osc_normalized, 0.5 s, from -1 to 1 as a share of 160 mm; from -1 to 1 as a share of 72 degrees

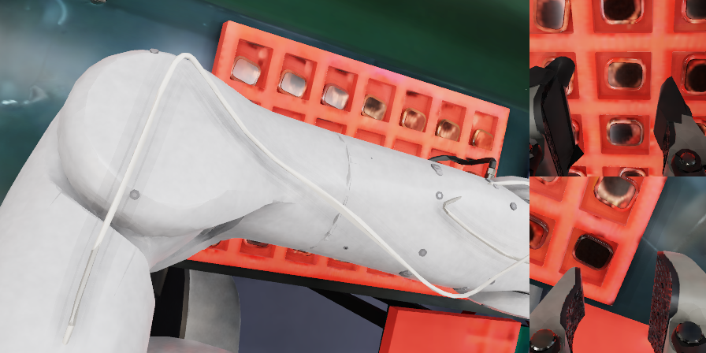R 233 -414 153, 32 12 -94, 38 -93 1, 35. L 256 -222 133, 4 -37 -93, -100 0 -5, 40. Camera 254 252 709, 1 -41 -91, 22 -89 40

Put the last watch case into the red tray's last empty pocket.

done
